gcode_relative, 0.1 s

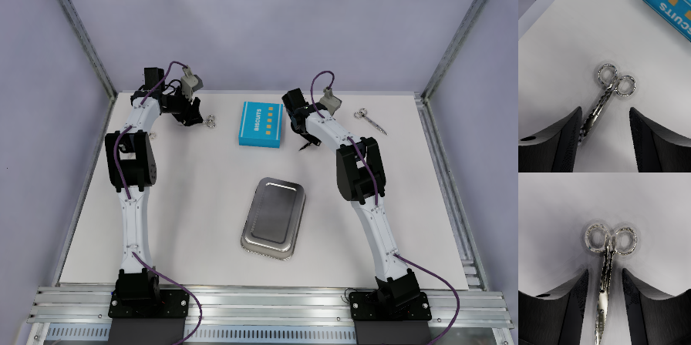R 553 -167 19, 52 -50 -69, -69 -72 0, 34. L 612 246 56, 49 -64 -60, -79 -62 2, 48. Camera -180 18 965, 52 1 -85, 1 -100 -1

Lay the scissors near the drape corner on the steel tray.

T1 G91 G1 X0.0 Y0.0 Z0.0 A0.0 B0.0 C0.0 S35.0
T2 G91 G1 X0.0 Y0.0 Z0.0 A0.0 B0.0 C0.0 S47.1
